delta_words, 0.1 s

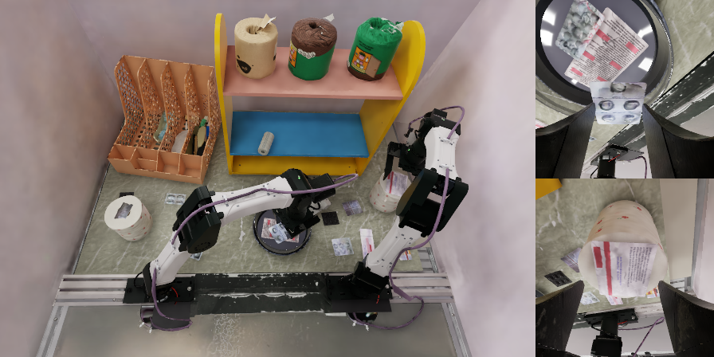R 474 806 503, 1 99 13, 96 2 -29, 90. L 94 847 340, 10 99 6, 52 0 -85, 55. Camera 944, 4 85 52, 100 -4 0

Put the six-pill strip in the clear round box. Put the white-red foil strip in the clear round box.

R right 6 up 1 away 14 tipaway 1 cw 1 tipright 2 open 1 L right 12 down 5 away 3 tipaway 1 tipright 1 close 11
